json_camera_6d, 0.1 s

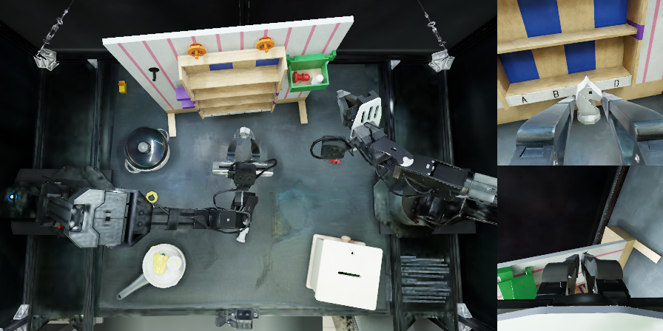R 216 -154 667, -38 -74 56, 18 53 83, 0. L -11 -82 758, 5 -98 17, 100 6 4, 24. Camera 855, 1 -11 -99
{"right": {"position": [0.216, -0.154, 0.667], "rotation": [0.908, -0.412, 0.072, 0.176, 0.534, 0.827], "gripper": 0.000}, "left": {"position": [-0.011, -0.082, 0.758], "rotation": [0.050, -0.163, -0.985, 0.998, 0.056, 0.041], "gripper": 0.024}}

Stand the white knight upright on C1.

{"right": {"position": [0.215, -0.153, 0.677], "rotation": [0.909, -0.414, 0.056, 0.198, 0.545, 0.814], "gripper": 0.000}, "left": {"position": [-0.007, -0.096, 0.751], "rotation": [0.023, -0.129, -0.991, 0.999, 0.046, 0.018], "gripper": 0.000}}
